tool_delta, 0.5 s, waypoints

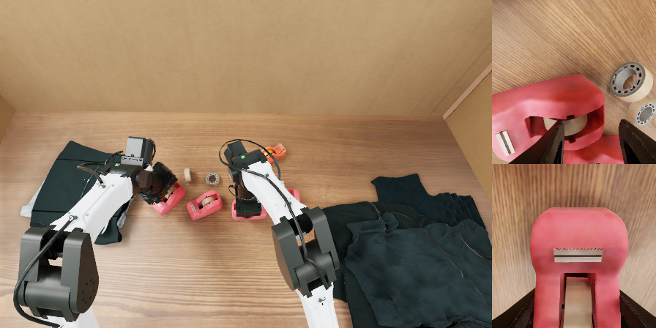R 16 857 336, -1 100 -3, 6 -3 -100, 52. L -211 824 389, 25 91 34, 63 -42 66, 43. Camera 889, 1 87 49, 100 -2 0

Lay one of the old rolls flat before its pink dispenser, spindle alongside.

R505498499501502506520 L495485511505498499501
